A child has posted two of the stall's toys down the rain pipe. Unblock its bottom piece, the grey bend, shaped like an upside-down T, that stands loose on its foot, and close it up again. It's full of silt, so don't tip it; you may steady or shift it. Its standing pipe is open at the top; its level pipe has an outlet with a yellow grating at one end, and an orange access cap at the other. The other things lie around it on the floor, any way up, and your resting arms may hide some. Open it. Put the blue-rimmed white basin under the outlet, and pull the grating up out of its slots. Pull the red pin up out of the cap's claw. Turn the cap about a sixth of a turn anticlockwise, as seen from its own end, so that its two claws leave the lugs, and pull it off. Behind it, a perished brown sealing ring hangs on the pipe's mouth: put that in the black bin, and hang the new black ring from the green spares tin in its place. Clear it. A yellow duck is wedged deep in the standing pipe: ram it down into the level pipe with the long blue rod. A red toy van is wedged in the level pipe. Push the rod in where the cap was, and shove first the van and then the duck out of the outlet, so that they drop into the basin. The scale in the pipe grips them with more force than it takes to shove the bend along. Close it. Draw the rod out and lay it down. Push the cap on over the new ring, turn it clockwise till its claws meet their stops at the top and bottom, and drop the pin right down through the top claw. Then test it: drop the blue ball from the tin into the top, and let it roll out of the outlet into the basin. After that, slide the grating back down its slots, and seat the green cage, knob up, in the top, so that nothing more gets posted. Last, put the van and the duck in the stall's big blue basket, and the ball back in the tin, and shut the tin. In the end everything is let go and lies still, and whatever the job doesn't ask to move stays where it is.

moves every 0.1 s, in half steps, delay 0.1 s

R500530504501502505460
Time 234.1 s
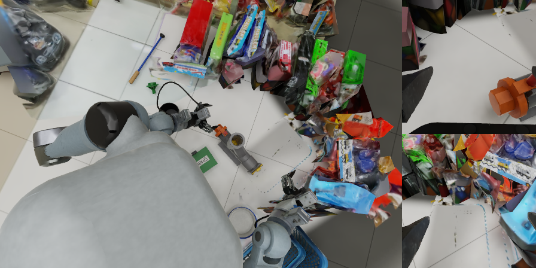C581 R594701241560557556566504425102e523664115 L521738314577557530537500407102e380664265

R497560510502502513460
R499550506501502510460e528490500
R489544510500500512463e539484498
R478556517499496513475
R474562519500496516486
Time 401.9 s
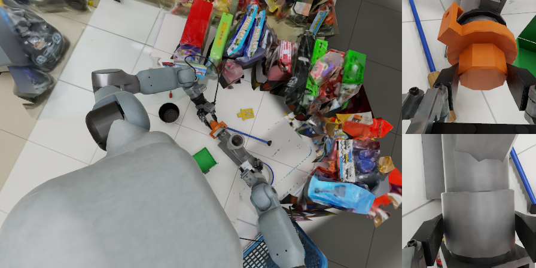C581 R563775255503590543571468563068e575656152 L518768303550556433434474430046e413677322

L510500492
L512500491
L512498491
L508498495
L504498498
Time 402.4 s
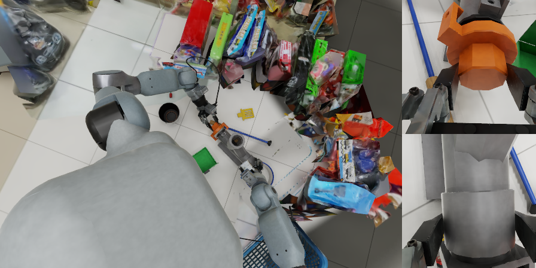C581 R563775255503590543571468563068e575656152 L520768301550556433434474429046e413678321

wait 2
L503500499
L505502499
L508502495
L508502495
L509502494
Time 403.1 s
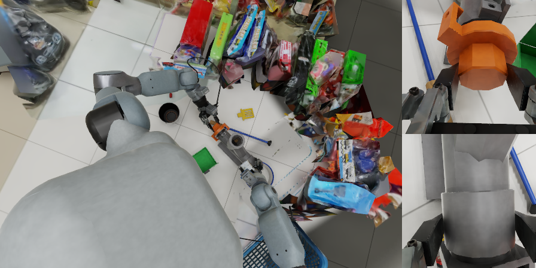C581 R563775255503590543571468563068e575656152 L521768300550556433434475429046e414679321

L511502490
L509500494
L509500494
L510500492
L510500492
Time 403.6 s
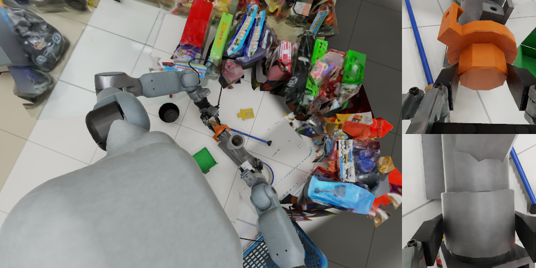C581 R563775255503590543571468563068e575656152 L523769299550556434434475429046e414679320

L505500496
L504500498
L504498498
L504498498
L504500498
L504500498
L504498498
L504498498
L504500498
L504500498
L504498498
L504498498
L504500498
L505498499505502491490
L505498499512502484490
L505498499520502479490
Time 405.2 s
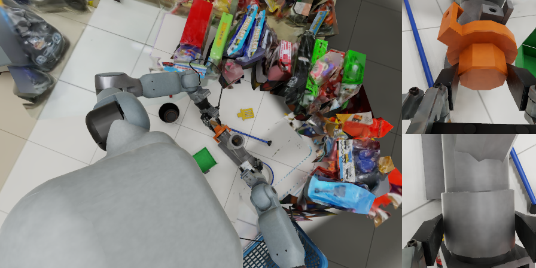C581 R563775255503590543571468563068e575656152 L523769298550556434433477430046e414680320

L505498499524502475490
L505498499525502473490
L504496498525502473490
L504496498525502473490
L504498498524502472490
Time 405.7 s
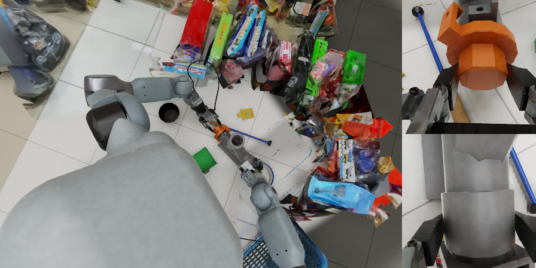C581 R563775255503590543571468563068e575656152 L523769299562557446429510430046e406677316

L504498498523500474490
L504496498523500474490
L504496498523500474490
L503496499523500474490
L501498498521500477490
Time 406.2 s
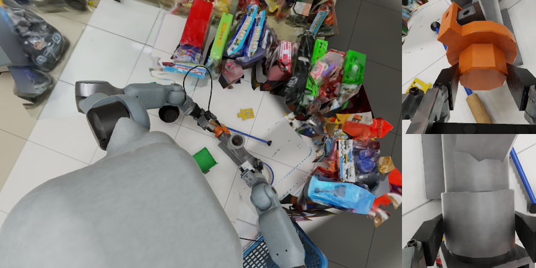C581 R563775255503590543571468563068e575656152 L524769299574552457434542438046e400675310

L502498497517500480490
L503498499515500483490e495494501
L503498499514500485490e496490511
L501498498513502487490
L501498498511502486490
